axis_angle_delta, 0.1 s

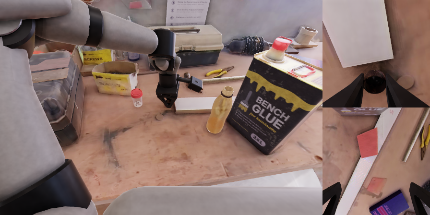R 472 -389 321, 9 20 -98, 86 49 18, 89. L 489 30 32, 0 -8 -100, -98 18 -2, 29. Base. Camera 64 59 439, 70 0 -71, 0 -100 0

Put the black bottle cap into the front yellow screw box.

right position: 0.0 0.0 0.0; rotation: -0.82 0.57 0.03 0.1
left position: 0.2 0.0 1.6; rotation: -0.15 -0.97 0.17 0.5; gripper: 0.0
base: 0.0 0.0 0.0
